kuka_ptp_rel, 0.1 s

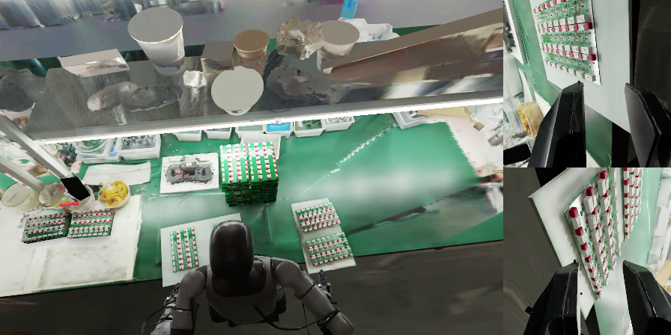R joints 68 -47 15 -11 -40 3 -52, 15 -298 57, 86 -21 -47, 46 -12 88, 27. L joints 76 23 23 -18 70 -31 31, 17 251 56, 81 -7 -57, -57 5 -82, 26. Camera -151 -37 1191, 51 -3 -86, -9 -100 -2

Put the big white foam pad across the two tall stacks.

R: PTP_REL {A1 0.00, A2 -0.01, A3 -0.05, A4 -0.11, A5 0.14, A6 0.00, A7 0.08}
R: GRIP(26.4)
L: GRIP(25.7)
